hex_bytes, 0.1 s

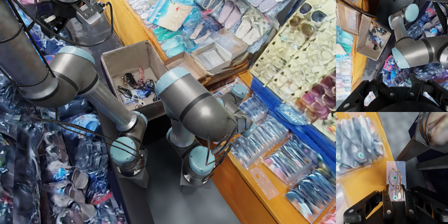R 302 1006 490, -12 98 -15, -98 -14 -13, 39. L -305 354 505, -44 83 34, -55 5 -83, 88. Camera 1032, 0 86 51, 100 0 0

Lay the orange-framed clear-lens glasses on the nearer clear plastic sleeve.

800800800800800800EE8800800800800800800000
